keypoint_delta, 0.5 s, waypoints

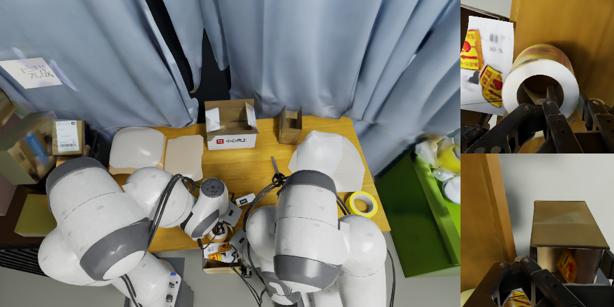R 42 1151 197, -18 98 8, 1 8 -100, 67. L -53 1083 321, 0 100 -1, -28 1 96, 26. Camera 1127, 0 86 51, 100 0 0

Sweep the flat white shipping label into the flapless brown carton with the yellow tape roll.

R499500500502500495502500505 L500500496498501506501501498
